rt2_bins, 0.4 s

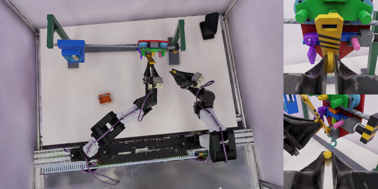R 348 -172 267, 67 70 26, 72 -69 1, 12. L 399 -65 277, 92 -10 37, -6 -99 -11, 10. Camera 40 21 1391, 19 -3 -98, -10 -99 1

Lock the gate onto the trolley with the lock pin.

0 128 128 128 128 128 128 255 122 129 138 116 128 119 255
